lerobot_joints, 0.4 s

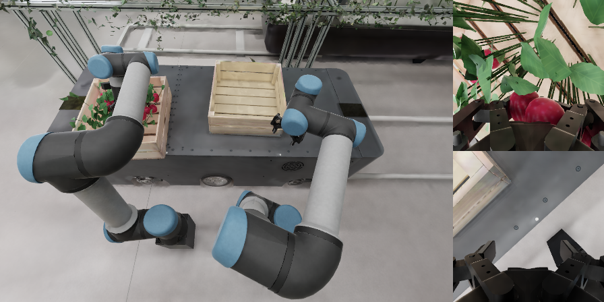R joints -205 -116 116 -89 -90 19, 331 -254 142, 0 1 -100, -69 -72 0, 85. L joints -173 -78 82 -68 -85 -48, 441 459 124, -45 5 -89, 71 -59 -39, 17. Camera -151 9 832, 51 -2 -86, 0 -100 2
{"right_j1.pos": -205.1, "right_j2.pos": -116.2, "right_j3.pos": 115.7, "right_j4.pos": -89.1, "right_j5.pos": -89.6, "right_j6.pos": 18.8, "right_grip.pos": 100, "left_j1.pos": -173.3, "left_j2.pos": -77.8, "left_j3.pos": 82.3, "left_j4.pos": -68.3, "left_j5.pos": -84.6, "left_j6.pos": -47.8, "left_grip.pos": 20}

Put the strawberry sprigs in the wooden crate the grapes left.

{"right_j1.pos": -205.1, "right_j2.pos": -116.2, "right_j3.pos": 115.7, "right_j4.pos": -89.1, "right_j5.pos": -89.6, "right_j6.pos": 18.8, "right_grip.pos": 100, "left_j1.pos": -173.3, "left_j2.pos": -77.5, "left_j3.pos": 83.3, "left_j4.pos": -69.4, "left_j5.pos": -84.7, "left_j6.pos": -47.8, "left_grip.pos": 0}
